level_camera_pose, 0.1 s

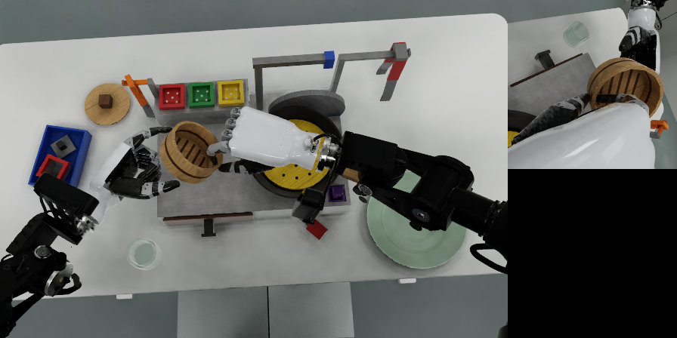R -83 711 230, -74 65 -18, -65 -63 42, 4, tips -1 132 190, -1 161 210, -15 120 159, -37 126 154, -58 132 150. L -150 694 244, 96 -14 22, -19 21 96, 91, tips 3 78 195, 3 196 205, 18 115 159, 40 119 155, 62 123 151. Camera 866, -3 95 30, 100 3 0
R479678308426565482435437542004t500500500i500500500m500500500r500500500l500500500 L462674311596486522481521596091t500500500i500500500m500500500r500500500l500500500

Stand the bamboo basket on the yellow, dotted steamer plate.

R482677308429568483432439540000 L455674310598495520481518596096t500501500i500499500
